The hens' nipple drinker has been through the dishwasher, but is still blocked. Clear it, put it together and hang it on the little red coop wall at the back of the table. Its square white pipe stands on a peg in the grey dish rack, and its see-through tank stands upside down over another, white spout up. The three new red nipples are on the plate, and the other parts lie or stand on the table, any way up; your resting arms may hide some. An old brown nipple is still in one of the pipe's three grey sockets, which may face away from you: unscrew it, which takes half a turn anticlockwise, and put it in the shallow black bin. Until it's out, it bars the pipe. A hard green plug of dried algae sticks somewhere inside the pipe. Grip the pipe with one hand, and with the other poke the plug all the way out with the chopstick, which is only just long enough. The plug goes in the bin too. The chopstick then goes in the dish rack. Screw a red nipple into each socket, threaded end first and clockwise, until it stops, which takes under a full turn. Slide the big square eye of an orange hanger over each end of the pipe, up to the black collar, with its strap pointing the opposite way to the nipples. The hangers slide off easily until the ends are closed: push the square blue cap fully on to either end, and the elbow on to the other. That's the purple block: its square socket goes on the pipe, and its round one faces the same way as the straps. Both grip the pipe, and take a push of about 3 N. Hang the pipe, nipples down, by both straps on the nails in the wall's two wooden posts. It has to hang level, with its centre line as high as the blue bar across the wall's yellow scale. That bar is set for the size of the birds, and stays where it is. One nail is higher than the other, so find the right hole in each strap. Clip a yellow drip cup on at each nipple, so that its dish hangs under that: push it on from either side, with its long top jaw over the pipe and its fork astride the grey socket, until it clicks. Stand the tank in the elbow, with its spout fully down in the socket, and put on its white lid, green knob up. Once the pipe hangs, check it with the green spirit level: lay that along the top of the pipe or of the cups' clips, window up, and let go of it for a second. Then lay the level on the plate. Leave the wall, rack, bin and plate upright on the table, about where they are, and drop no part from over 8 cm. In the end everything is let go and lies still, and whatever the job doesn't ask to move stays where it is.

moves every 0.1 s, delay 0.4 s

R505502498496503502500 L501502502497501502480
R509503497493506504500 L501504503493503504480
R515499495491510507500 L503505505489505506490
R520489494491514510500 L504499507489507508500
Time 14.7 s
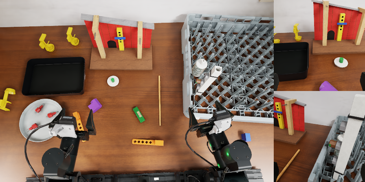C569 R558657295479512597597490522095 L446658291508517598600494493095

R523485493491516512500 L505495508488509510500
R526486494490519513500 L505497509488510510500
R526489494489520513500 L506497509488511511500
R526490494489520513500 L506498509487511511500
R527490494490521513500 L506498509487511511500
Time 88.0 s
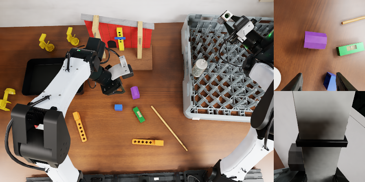C569 R581634376438492578559430540024 L487675319547588492529477407040

R530531524500502498490 L523501497510527506500
R531533523500502498490 L522504496508528504500
R530533523500502498490 L523505496507529502500
R527533520499502499490 L524507495506529499500
R523532517498502500490 L525507494505530498500
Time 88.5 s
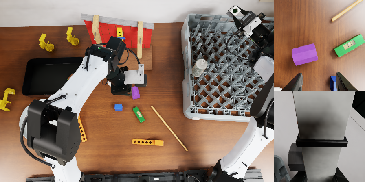C569 R592635385440488579556424532024 L496676316533594489500488401040

R517531512496502501490 L525507493504530497500
R513530509496501501490 L526507494504531497500
R509528507496501501490 L526507494504531497500
R508529505495501501490 L525506494504530496500
R507530504494501502490 L520504495504523496500
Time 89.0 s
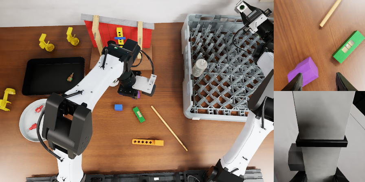C569 R600637391441486579554420526024 L503680313525595483468491406040

R507530504494501502490 L518502496503520497500
R507529504495501502490 L517501496503518497500
R507526504495501502490 L517502496503517497500
R505518502497500501490 L516502495502515497500
R502505501 L515502496502514498500
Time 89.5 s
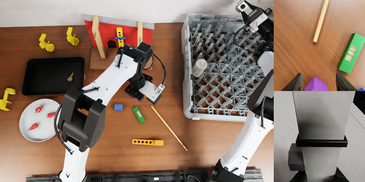C569 R601638392441486580554420526024 L510684311520595477441493420040

R499497500 L515502496502514498500
R499495500 L515502495501514498500
R498497500 L513501495501511498500
R499498500 L511499497501508497500
L509498498501505498500
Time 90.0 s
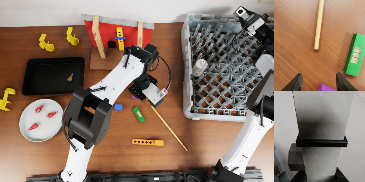C569 R603645393442489581555422529024 L514686310517596476429495430040

L509497498501504498500
L508498498501504498500
L508498497500504498500
L507498497500503498500
L505499498
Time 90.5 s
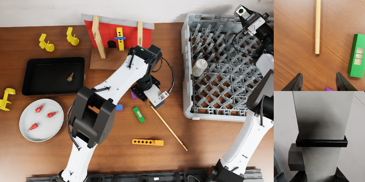C569 R603645393442488580555422529024 L515686309516596476424496435040

L503499499
L502499499
L502499500
hold
hold
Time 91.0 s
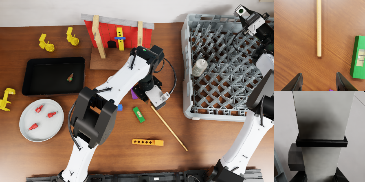C569 R603645393442488580555421529024 L516686309516596476422497438040

hold
hold
hold
L501509496
L502518492
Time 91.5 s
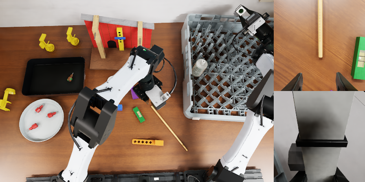C569 R603645393442488580555421529024 L517686309517595475422498438040

L500518490
L499517487
L500516491
L499516491
L499514491
L498511492
L499510493498498502500
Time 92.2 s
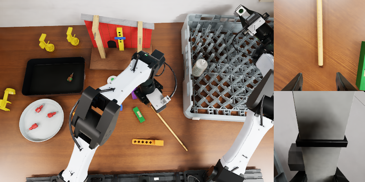C569 R603645393442488580555421529024 L518692307517595476421498439040

L500510493498498501500
L501512494
L500514493498498502500
L499514493497498502500
L498512493498498502500
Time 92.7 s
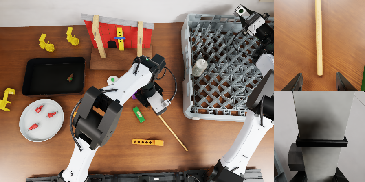C569 R603645393442488580555421529024 L519695306517596476421499439040

L497509494498499502500
L496507494498499502500
L496506495498499502500
L496506496
L497506496
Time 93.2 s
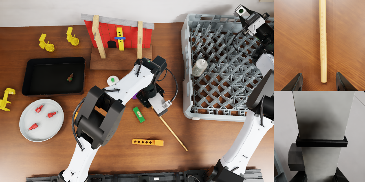C569 R603645393442488580555421529024 L520698305518595476421499439040

L496505496
L497504497
L498502498
hold
hold
hold
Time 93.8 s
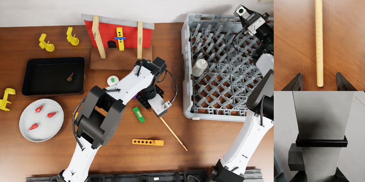C569 R603645393442488580555421529024 L520699304516595474421497438040

L500500500500500500460
L500500500500500500460
L499500501501500500485
L499500501501500500495
L499501501501500501495
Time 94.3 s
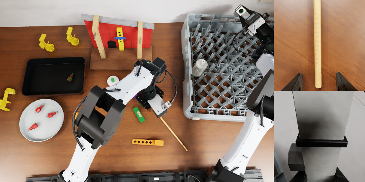C569 R603645393442488580555421529024 L520699304517595474422496438016

L499501501501500501495
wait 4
L497488501500498500495
L495476500500496500495
L492463497500491499495
L490450494500486498495
L495451497502488497495
L492449496502483496495
L486452492500478497495
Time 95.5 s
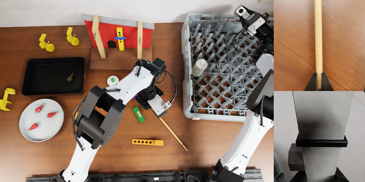C569 R603645393442488580555421529024 L518698302515595471424493436006

L488461494499482497495
L489457495500480496495
L486455490499478497495
L487461491499481497495
L487456492500479497495
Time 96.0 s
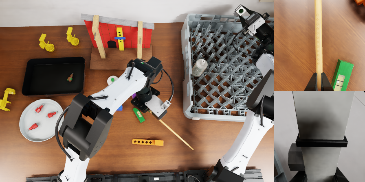C569 R603645393442488580555421529024 L514685298520594474437492423006

L485456488498477497495
L487463490499481498495
L487460491499479497495
L485459488498477497495
L482458486495474496495
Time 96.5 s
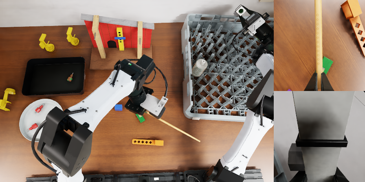C569 R603645393442488580555421529024 L509675293525594476457489410006

L484457487494473495495
L487463489492473494495
L489469490489474493495
L491472491488474492495
L492472491487475491495
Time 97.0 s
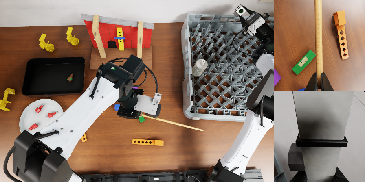C569 R603645393442488580555421529024 L503663289532593480482486403006

L492472490487475490495
L492471490488476490495
L493471490488476490495
L493471490488476490495
L493472490487476490495
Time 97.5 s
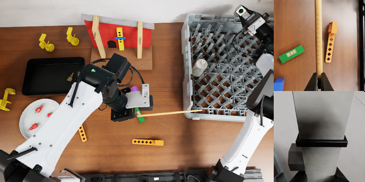C569 R603645393442488580555421529024 L499656286544587478512470405006

L492472490487476491495
L492472490487476491495
L492472490487476491495
L493472490487476490495
L493473490487476490495
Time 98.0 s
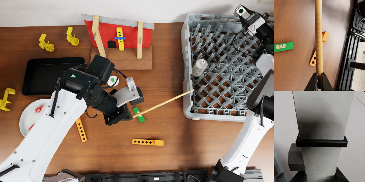C569 R603645393442488580555421529024 L495650283558579480536453419006

L492473490486476490495
L492473490486476491495
L492474490486476491495
L492474490486476491495
L492475490486476491495
